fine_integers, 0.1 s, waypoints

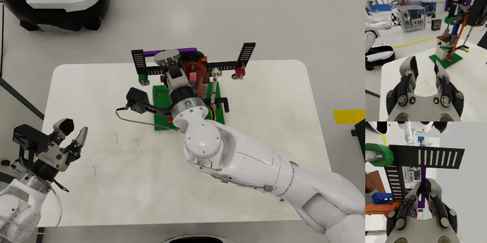R 591 71 360, 96 29 0, -1 2 100, 10. L 458 306 260, 86 -51 -4, -51 -86 0, 40. Camera 186 53 897, 39 -2 -92, -6 -100 0
59092,7101,35980,10375,14315,14079,957,45771,30577,26024,19672,-5328,18838,4028

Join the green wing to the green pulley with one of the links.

59114,7146,35533,10316,14302,14053,0,45804,30612,26051,19658,-5326,18830,4002
